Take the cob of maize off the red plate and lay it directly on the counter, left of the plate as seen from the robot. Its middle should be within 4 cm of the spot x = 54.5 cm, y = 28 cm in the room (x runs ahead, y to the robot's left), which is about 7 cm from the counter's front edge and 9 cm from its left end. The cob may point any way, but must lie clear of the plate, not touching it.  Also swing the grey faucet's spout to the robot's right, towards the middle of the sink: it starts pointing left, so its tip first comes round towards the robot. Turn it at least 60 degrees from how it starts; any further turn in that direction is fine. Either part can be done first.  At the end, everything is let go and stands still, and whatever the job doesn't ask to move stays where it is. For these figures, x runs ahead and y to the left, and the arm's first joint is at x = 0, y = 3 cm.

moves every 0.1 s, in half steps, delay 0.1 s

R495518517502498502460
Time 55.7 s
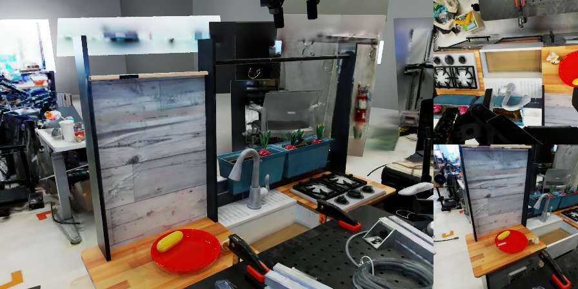C516 R541489422518597514416522451087e594412311

R490534535505498507460
R478568567510496514460
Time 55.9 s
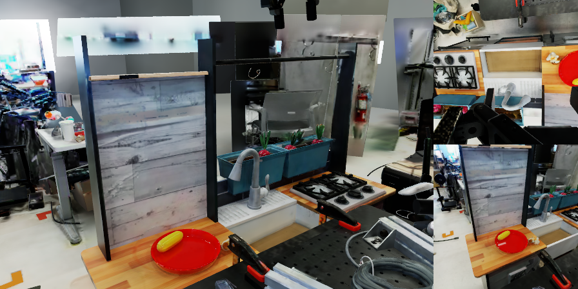C516 R540490423517598514416522450073e593412312

R474594591513494518460
R471616611515494521460
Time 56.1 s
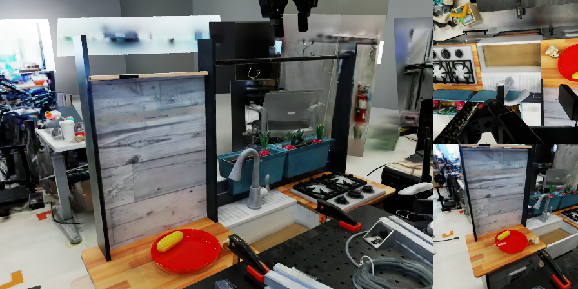C516 R538496429512598518415520450052e592411315

R471626623514492523460
R470630631514492523460
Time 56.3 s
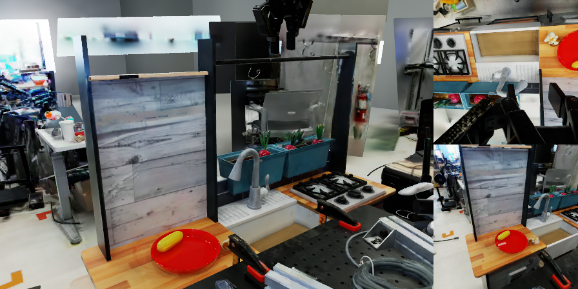C516 R535505437506597522415516450032e589411321

R469632635516490523468
R467632636516490523478
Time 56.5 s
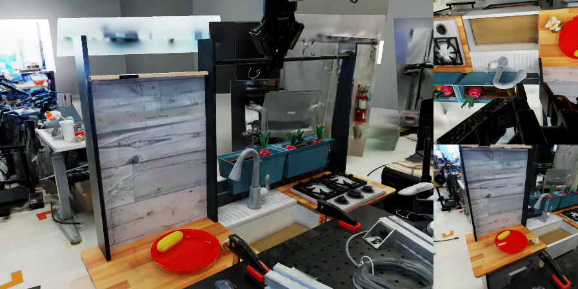C516 R533514446499596526415513449011e586410330

R465632636516490525488
R463630636516490525500
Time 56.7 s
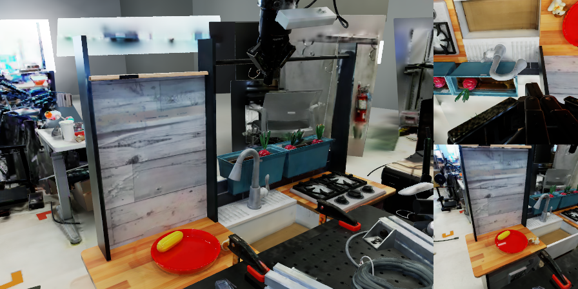C516 R530524454492595530415510448000e581411340

R462628642518492523500
R461628648519492521500
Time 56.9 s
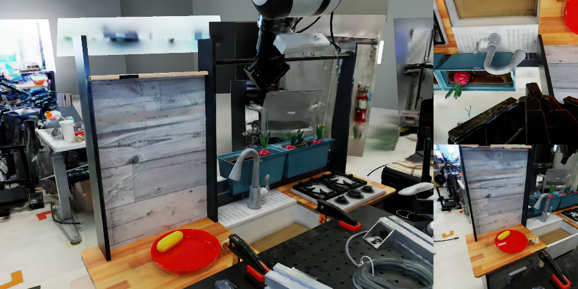C516 R527533462485593534416505446000e576414351

R460630651519492521500
R457628649517492521500
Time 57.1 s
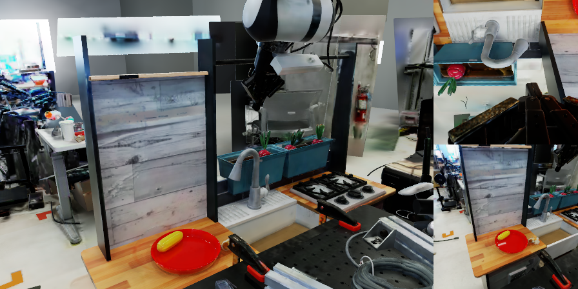C516 R525543471479590537416504445000e572419362

R455624649517492521500
R454614640513494516500
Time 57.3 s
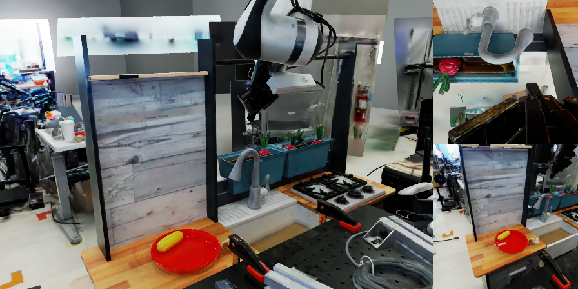C516 R522552480475588540418502443000e571426374

R453604632508498512500
R455596610503498505500
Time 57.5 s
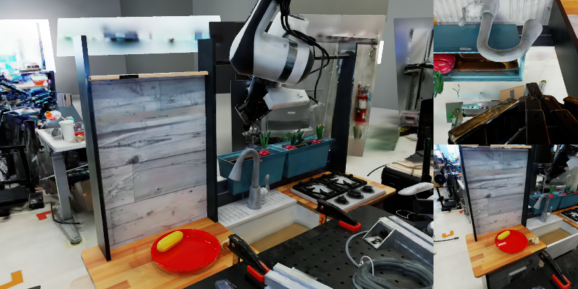C516 R520560488472587541418500443000e571434384

R456588590498498500500
R466584567495498495500
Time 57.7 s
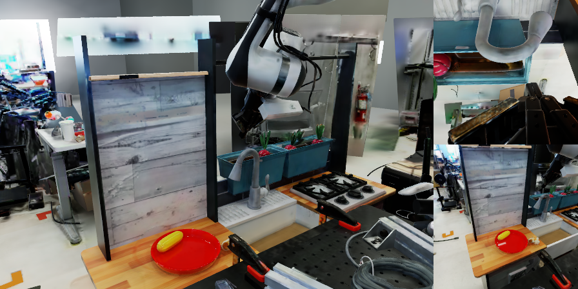C516 R518567494471587541418499443000e569441390

R473584550490498490500
R480574537488498490500
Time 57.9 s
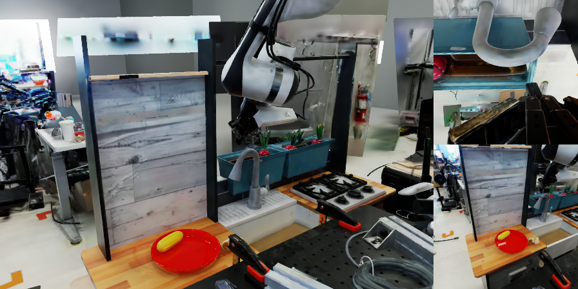C516 R516574497473588539418500443000e566446393

R484568532487500492500
R498544510489508496500
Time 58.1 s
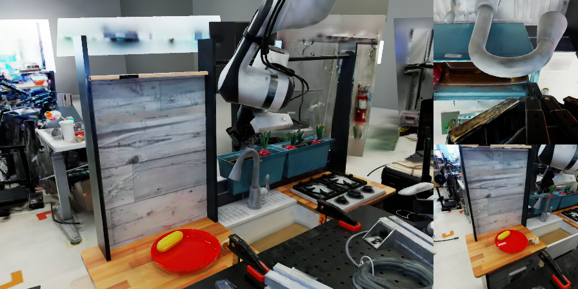C516 R514579498475590536418500442000e563450395

R512526490490516500500
R523510469489522502500
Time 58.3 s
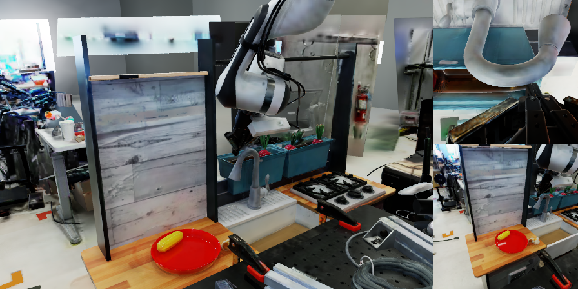C516 R515582498476591534417499444000e561452396

R530500452487528504500
R541496440485532506500
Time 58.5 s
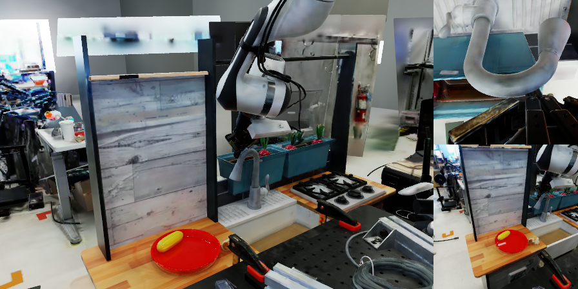C516 R516583497476591534414497449000e561452396

R550492429485534508500
R562486431485536508500
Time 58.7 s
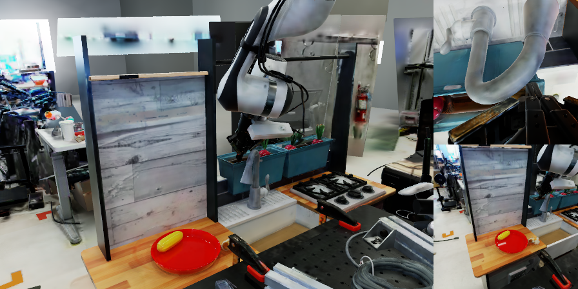C516 R518585493477592532410493456000e561450395

R573482437487536508500
R579480451487536506500
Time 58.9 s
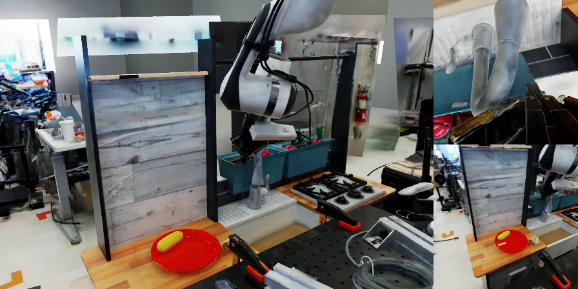C516 R521585490478593530408491462000e562449394

R582480461487536506500
R573480474489532506500
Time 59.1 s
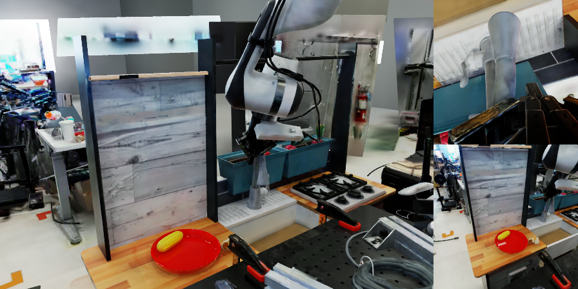C516 R528585486480594529405488473000e564446393

R566482481489530506500
R545484483491520507500
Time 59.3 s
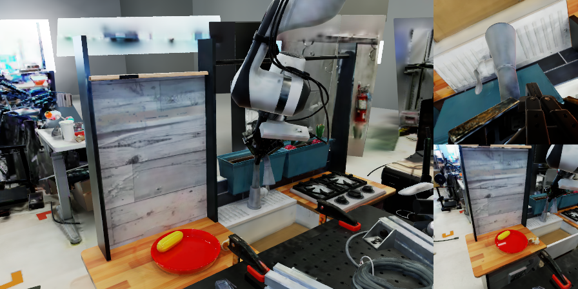C516 R533584486481594529403486480000e565445392

R527486484493512505500
R513486484493506503500
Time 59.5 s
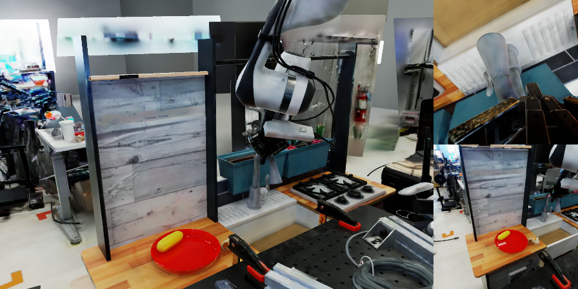C516 R536584486481594529402486483000e566444392

R503486484495504503500
R500486486495504503500
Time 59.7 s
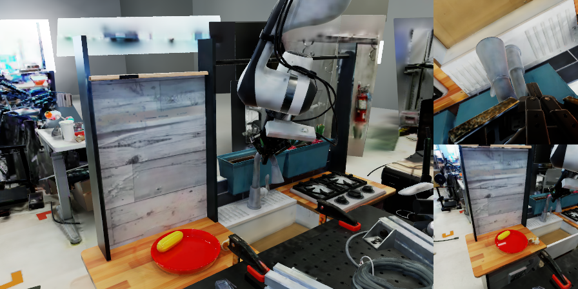C516 R537584486481594529402486484000e567444392

R500486486495504503500
R500486488
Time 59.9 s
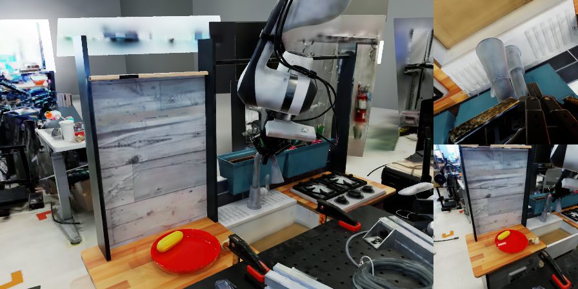C516 R537584485481594528402485485000e567443392

R500488490
R501494494
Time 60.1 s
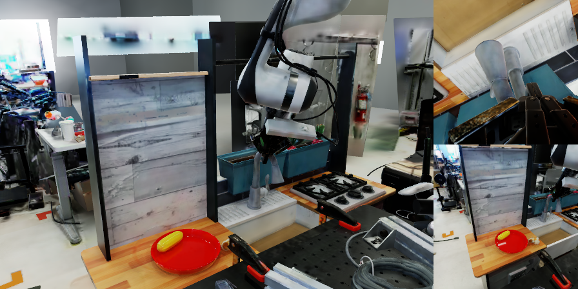C516 R537583484481594528402484486000e567442391

hold
hold
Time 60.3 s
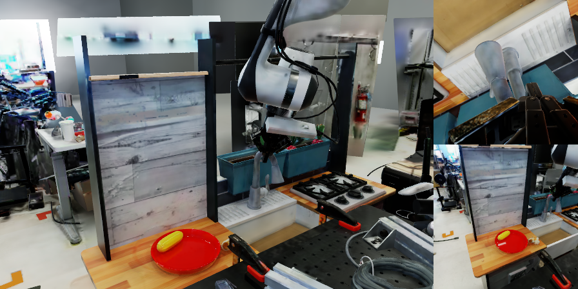C516 R537582484481594527402484486000e567442390

R500504502
R499504504
